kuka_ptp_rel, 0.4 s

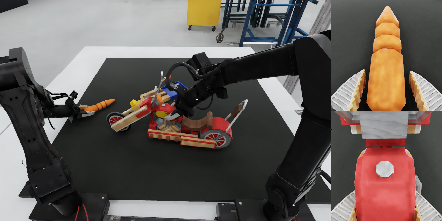R joints 34 96 63 -24 -32 -40, 285 7 140, 9 69 -72, 99 -13 -1, 42. L joints 33 129 69 -10 61 68, 421 394 22, 61 -63 -48, -72 -70 0, 45. Camera -195 -3 566, 75 4 -66, 4 -100 -1

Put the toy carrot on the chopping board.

R: GRIP(0.0)
L: PTP_REL {A1 0.08, A2 0.00, A3 -0.37, A4 0.63, A5 0.32, A6 -0.15}
L: GRIP(39.7)
